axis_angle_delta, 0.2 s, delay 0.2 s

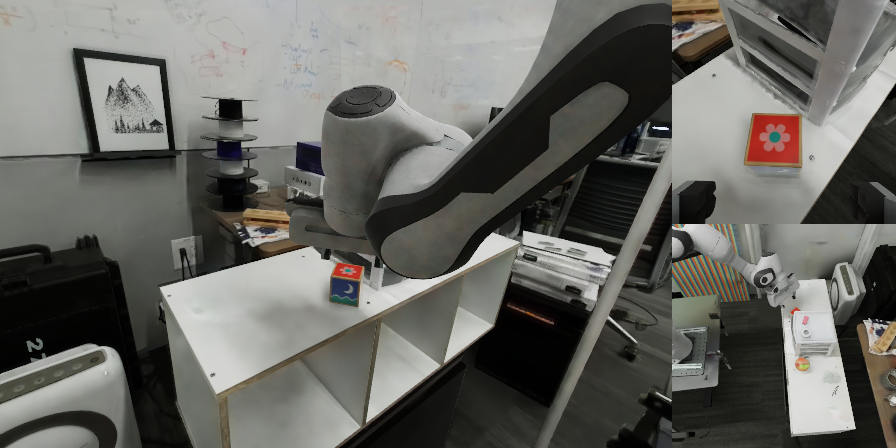R 619 190 417, 32 -35 -88, -75 -66 -1, 76. Camera 268 534 668, 71 -61 -37, -63 -78 7

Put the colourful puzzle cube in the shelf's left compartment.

position: 1.4 -0.6 -1.5; rotation: -0.78 -0.51 -0.35 3.5; gripper: 7.8
